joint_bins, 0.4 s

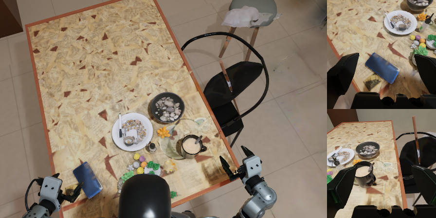R joints -10 -21 -58 -36 7 55 79, 246 -267 216, 88 41 -26, 41 -91 -6, 82. L joints 14 39 76 -51 -14 76 -84, 160 286 211, 78 -27 -56, -34 -94 -2, 82. Camera -2 -27 1080, 44 0 -90, -1 -100 0

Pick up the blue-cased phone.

128 128 128 128 128 128 128 255 138 131 105 153 136 60 123 255
